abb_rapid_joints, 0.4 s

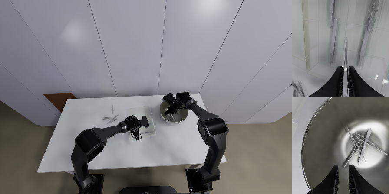R joints 12 109 -81 6 53 -25, 403 -193 115, 16 16 -97, 56 -83 -4, 13. L joints -46 110 -68 21 45 15, 304 69 72, 29 10 -95, -92 -25 -31, 6. Camera -85 -7 913, 62 -1 -78, -4 -100 -1
T_ROB_R: MoveAbsJ [12.1,108.7,-81.2,5.7,53.4,-24.8], vmax, fine, tool0;
T_ROB_R: g_MoveTo 13.1;
T_ROB_L: MoveAbsJ [-46.0,110.4,-68.3,21.3,45.4,14.5], vmax, fine, tool0;
T_ROB_L: g_MoveTo 6.0;

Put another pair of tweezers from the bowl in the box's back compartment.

T_ROB_R: MoveAbsJ [8.4,112.0,-84.5,3.8,52.6,-45.4], vmax, fine, tool0;
T_ROB_R: g_MoveTo 11.6;
T_ROB_L: MoveAbsJ [-50.0,110.9,-66.4,24.1,42.1,14.3], vmax, fine, tool0;
T_ROB_L: g_MoveTo 0.0;
